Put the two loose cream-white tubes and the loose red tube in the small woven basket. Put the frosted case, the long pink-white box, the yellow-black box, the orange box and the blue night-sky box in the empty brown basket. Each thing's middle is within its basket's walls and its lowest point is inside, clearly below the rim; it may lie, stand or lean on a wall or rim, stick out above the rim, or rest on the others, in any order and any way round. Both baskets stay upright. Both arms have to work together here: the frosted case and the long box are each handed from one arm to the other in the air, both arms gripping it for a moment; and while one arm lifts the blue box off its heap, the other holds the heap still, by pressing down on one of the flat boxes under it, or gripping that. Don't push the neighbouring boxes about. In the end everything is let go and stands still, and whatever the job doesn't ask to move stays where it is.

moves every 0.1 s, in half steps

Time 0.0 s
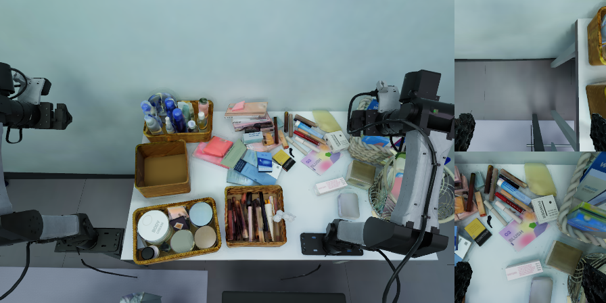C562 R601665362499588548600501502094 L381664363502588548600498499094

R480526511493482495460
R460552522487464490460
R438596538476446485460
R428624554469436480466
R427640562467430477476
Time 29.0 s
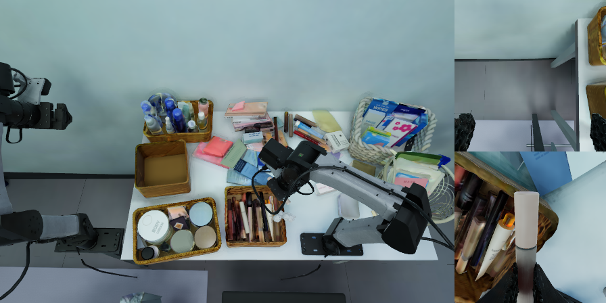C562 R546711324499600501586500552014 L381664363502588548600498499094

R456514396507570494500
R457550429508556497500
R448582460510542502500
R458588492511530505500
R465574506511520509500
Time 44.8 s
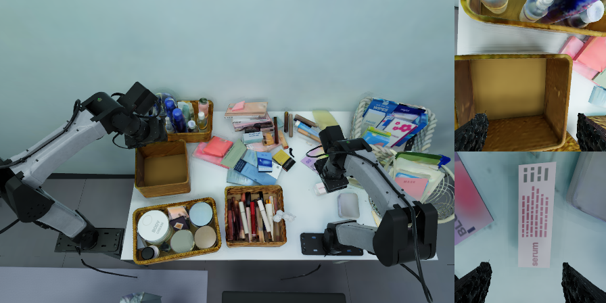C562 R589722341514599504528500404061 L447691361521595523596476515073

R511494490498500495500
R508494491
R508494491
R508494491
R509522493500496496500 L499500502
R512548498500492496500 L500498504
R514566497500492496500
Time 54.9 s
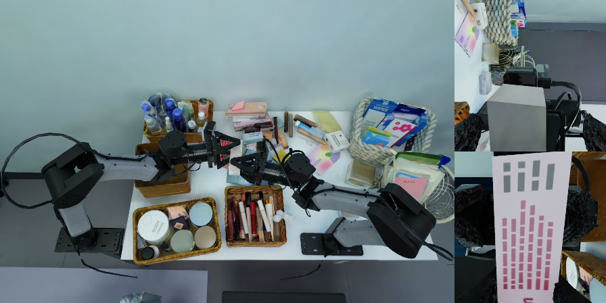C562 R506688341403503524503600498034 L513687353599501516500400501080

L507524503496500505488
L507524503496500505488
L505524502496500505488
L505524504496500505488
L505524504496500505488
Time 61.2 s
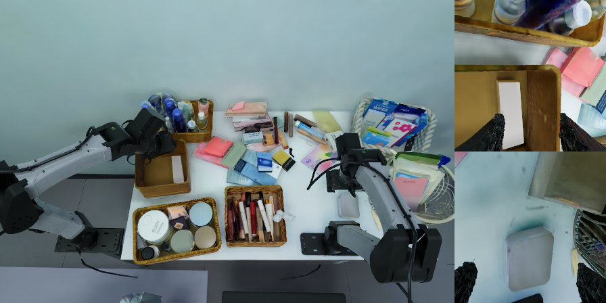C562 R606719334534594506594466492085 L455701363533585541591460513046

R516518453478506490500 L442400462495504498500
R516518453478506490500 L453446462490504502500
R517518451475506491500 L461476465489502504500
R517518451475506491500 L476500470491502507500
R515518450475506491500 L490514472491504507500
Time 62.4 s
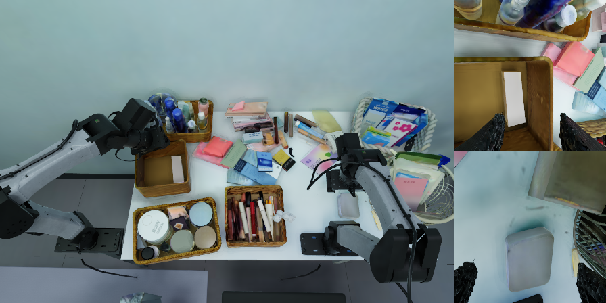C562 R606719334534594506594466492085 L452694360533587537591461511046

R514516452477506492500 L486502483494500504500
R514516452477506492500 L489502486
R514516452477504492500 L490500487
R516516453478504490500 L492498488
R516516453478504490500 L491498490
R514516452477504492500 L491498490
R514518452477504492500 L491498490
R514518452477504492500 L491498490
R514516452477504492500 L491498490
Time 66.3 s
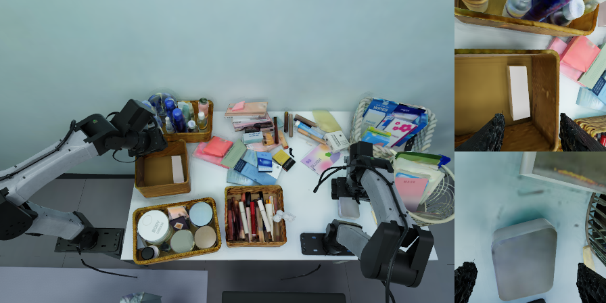C562 R610727329526597499596474487085 L450694358532588534592462512046

R492554542514480537500
R492550542514480532500
R493544541518482530500
R495532541523484527500
R495526541523486527500
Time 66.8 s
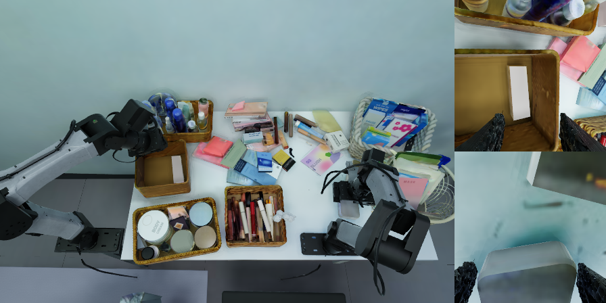C562 R611738329507600500599493489085 L450694358532588534592462512046

R494514539519486521500
R491508535518486514500
R499506528512492503494
R507506518508500497494
R507506518508502497488
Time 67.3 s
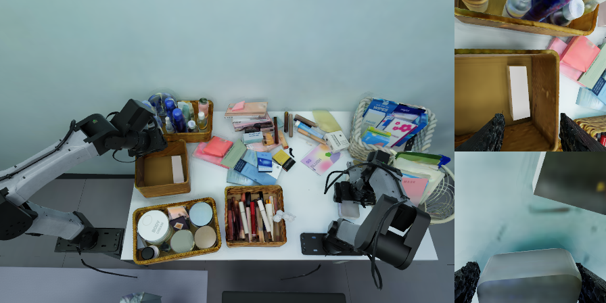C562 R611739329501600501600499491080 L450694358532588534592462512046

R509506519508502497488
R511506520508500497488
R510506517508500497488
R510506517508498497488
R510506517508498497488
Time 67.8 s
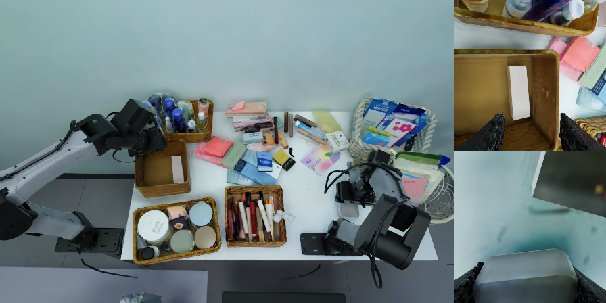C562 R611739330501600501600499491065 L450694358532588534592462512046

R510506517508498497494
R510506517506498496494
R496468518506496485494 L517490492504500482540
R484430517507494475504 L533480484505500463540
R458400510505496474500 L560468467507504440528
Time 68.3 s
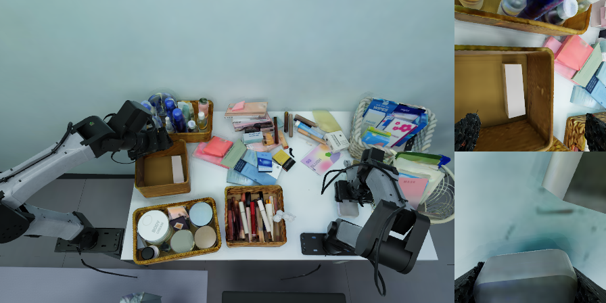C562 R609735331508600502600492495064 L451693356538585535589456512087

R436378501504502480500 L585464456505512424509
R397382496507512509500 L605458450505518413505
R364392491508518536500 L616452450504520406500
R352410503516524557500 L616446455506520402500
R348420519525526572500 L614438458506518400500
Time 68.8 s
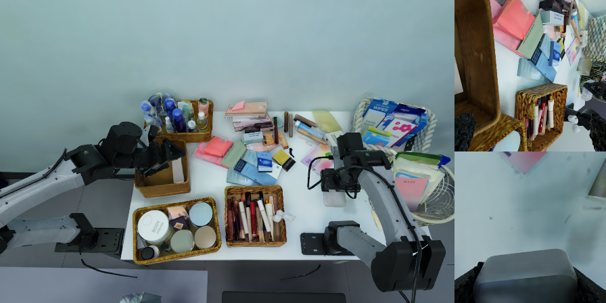C562 R592717334505599510600495496064 L464691345571563531565424507093

R343418554541526581500 L606434468508516401500
R335406587557522588500 L595430472510514402500
R327408597560518592500 L583442490511504409500
R326416590554514596500 L576462507507496418500
R326418568538502597500 L575466509508496427500
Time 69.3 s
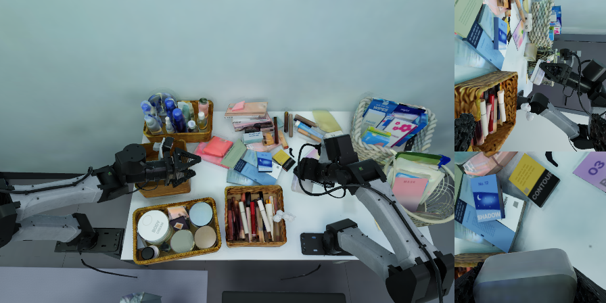C562 R563709343464586536590542488065 L483693340594524525523403507093

R326402559532492601500 L576454507508498432500
R326394549521480601500 L578418512514500438500
R329400537511468599500 L579398519517500446500
R335402518506458596500 L558416512517506466500
R342396501506450596500 L534458497515510485500
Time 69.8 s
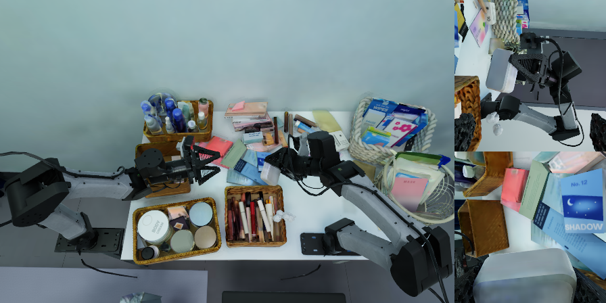C562 R537705350427560532561579490065 L498686341597502522501400505093

R352382490511448594500 L509502489507508499500
R360374487514448593500 L505522489505508504500
R375376482515450585500 L503522493505506504500
R388378477517452582500 L503520493505504504500
R403366482524454576500 L502518495505504504500
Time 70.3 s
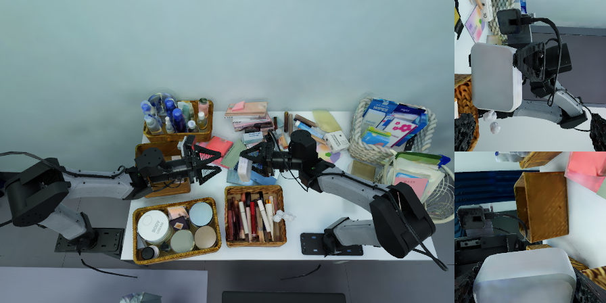C562 R514699350404526513525596491065 L499686341598502521501400505093

R414356482530458572500 L502518496505502504500
R443368482532468557500 L502516496505502502500
R465376480535476544500 L502514496505502502500
R492416492526490526500 L502512496506502501500
R506460507511502514500 L502512496506502501500
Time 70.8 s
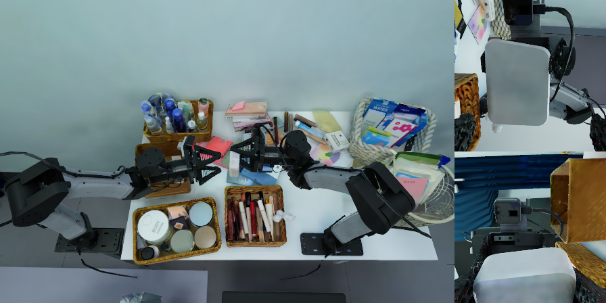C562 R506691351400506506506600494065 L499687341598503521502400505093

R506470507509502508500 L502512496506502501500
R502470501511500509500 L502512496506502501500
R502468501513498510500 L502512496506502501500
R501468498515498511500 L502510496506502501500
R501468498515498511500 L502504496
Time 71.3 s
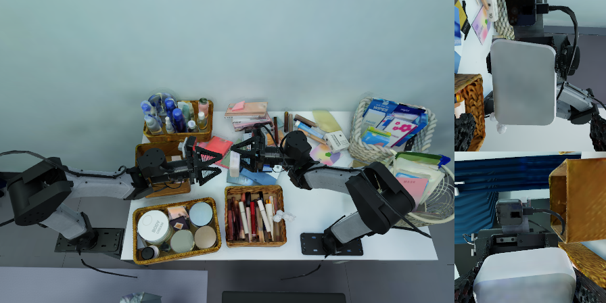C562 R506692351400507506506599492065 L499688341598504520503400504093

R501466498516498509500 L500498496
R500464500516496509500 L499496497
R500464500518496510500 L499496497
R498464499518496510500 L499496497
R499464497518496510500 L499496497
R499464497518496510500 L499496497
R499464497518496510500 L499496497
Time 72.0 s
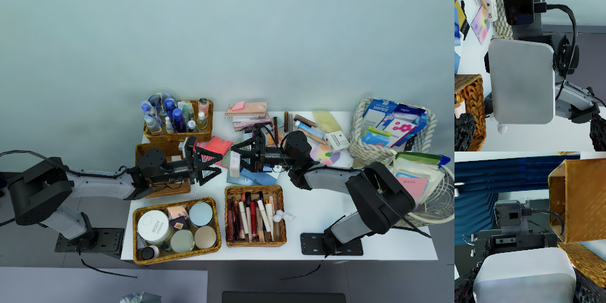C562 R507692351400507507506599491065 L499688340598503520503400503093

R499464497518496510500 L499498497
R499464497518496510500
R499464497516496509500 L496504498
R499468497516496509500 L496506498
R498472499512498507500 L498506499
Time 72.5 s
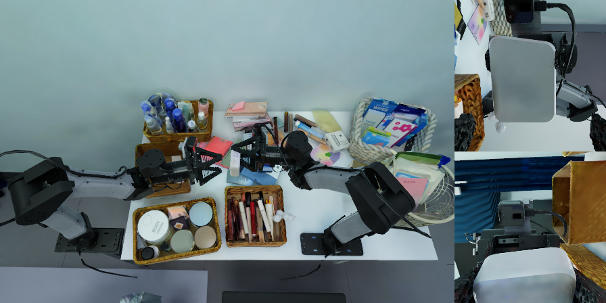C562 R507691351400505507505600494065 L499688340598502520502400502093

R498476499510498507500
R498478499508498506500
R499480497509498504500
R499482497507498503500
R499482497507498503500
R499482497507496503500
R499482497507496503500
R499482497507496503500
R499482497507498503500
R499482497507498503500
R499482497507498503500
R499482497507496503500
R499482497507496503500
R499482497507498503500 L511508500497502503500
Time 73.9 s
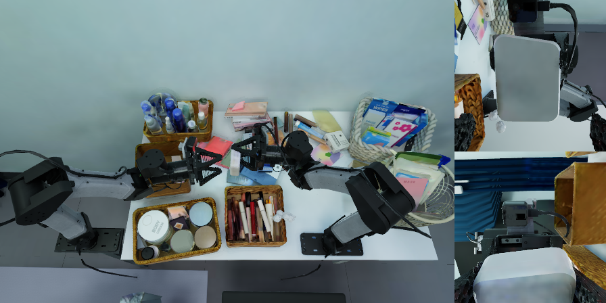C562 R507690351400504507504600495065 L499688340598502520502400502093

R499482497507498503500 L525514498496504505500
R499484497507498503500 L544514499496506505500
R499482497507498503500 L559502504497508501500
R499482497507498503500 L565484511502506496500
R499482497507498503500 L560480513502504496500
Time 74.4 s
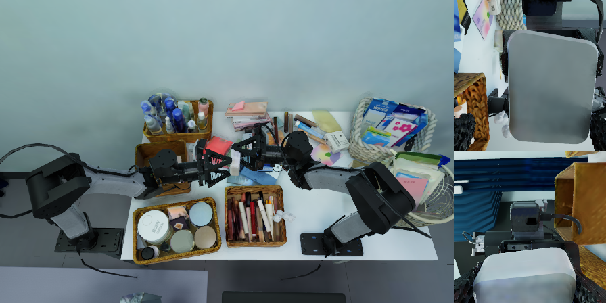C562 R507690351400504507504600495065 L507692340599505516505400503093

R499484497507498503500 L546484509
R499482497507498503500 L535484509
R499484497507498503500 L522482510502500496494
R499484497507498503500 L515478511502500495494
R499484497505498504500 L511478509502500495488
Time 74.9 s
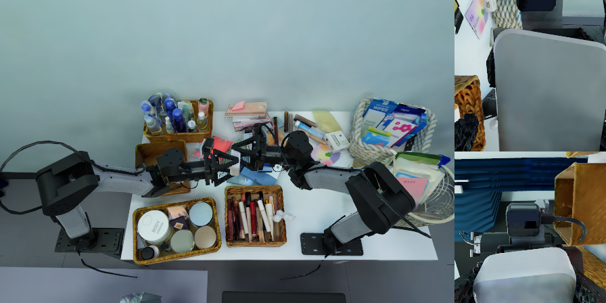C562 R507690351400504507504600496065 L511692340599504515503400502086

R499484497505498504500 L509478508502500495488
R499484497505498504500 L509482508502500496488
R499484497505498504500 L508488508501500498488
R499484497505498504500 L508490508500500500488
R499484497505498504500 L508494508499500502488
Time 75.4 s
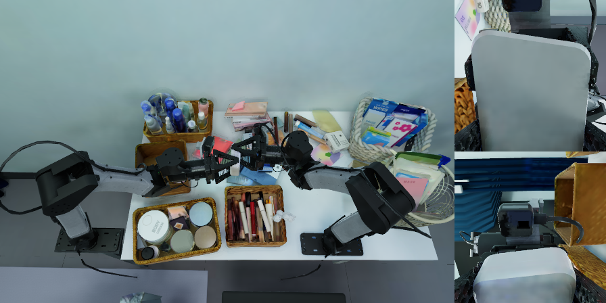C562 R507690351400504507504600496065 L512689340599501515500400501066

R499484497505498504500 L508500508497500503488
R499484497505498504500 L508500508497500503494
R499484497505498504500 L508500508497500503494
R499484497505498504500 L508500508497500503494
R498484499505498504500 L508500508497500503504
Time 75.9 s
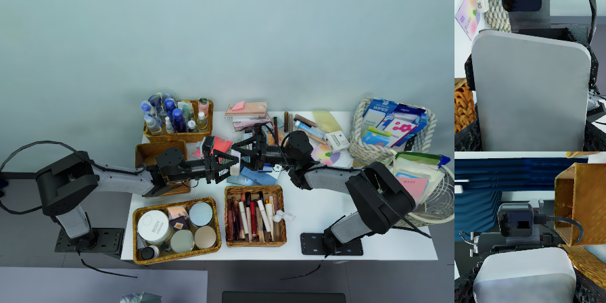C562 R507690351400504507504600496065 L512689340599501515501400501066

R499486497505498504500 L506500507
R497486497 L505500504
R496488498 L504502502
R496488498 L504502502
R496488498 L504504502
R495488498 L501504503
R495488498 L501502503
R495488498 L502504501
R495490498
R495490498
R495488498 L501504503
R496490498 L501502503
